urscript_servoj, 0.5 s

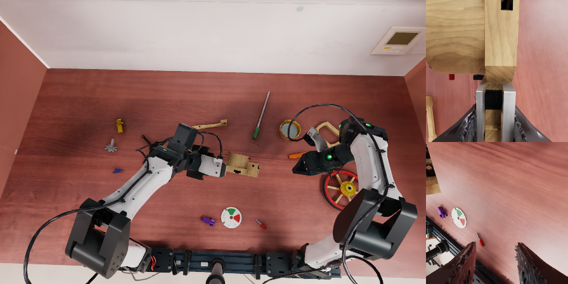R joints -18 103 79 -81 -29 -36, 284 -248 143, -8 54 -84, 24 -81 -54, 38. L joints -23 92 56 -29 31 76, 298 26 118, 14 -63 -77, -94 17 -31, 24. Camera 47 17 934, 38 2 -93, 4 -100 -1
servoj([-0.3071, 1.7989, 1.3794, -1.4177, -0.5092, -0.6355]) # right
rq_move(151) # right
servoj([-0.4014, 1.6109, 0.9829, -0.5005, 0.5410, 1.3220]) # left
rq_move(188) # left

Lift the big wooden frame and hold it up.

servoj([-0.1492, 1.7167, 1.4247, -1.5678, -0.6766, -0.6003]) # right
rq_move(152) # right
servoj([-0.3507, 1.5062, 0.8710, -0.3933, 0.7044, 1.5611]) # left
rq_move(255) # left
